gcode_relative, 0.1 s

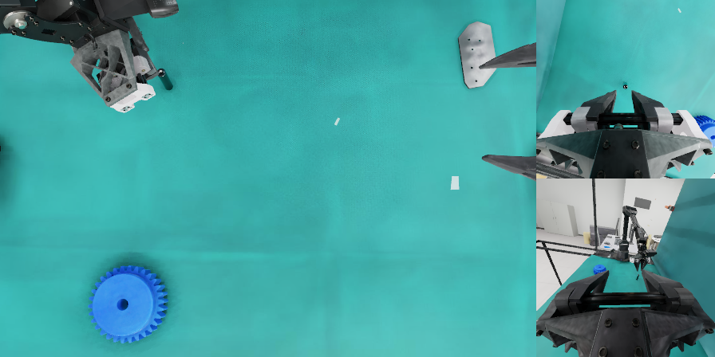R 0 -182 298, 0 100 -3, 98 1 18, 70. L 138 162 94, 15 -33 -93, -92 -40 0, 31. Camera -133 2 686, 20 1 -98, 0 -100 -1

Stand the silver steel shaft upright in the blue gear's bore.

T2 G91 G1 X1.0 Y-0.2 Z-2.9 A0.8 B0.4 C0.1 S29.7
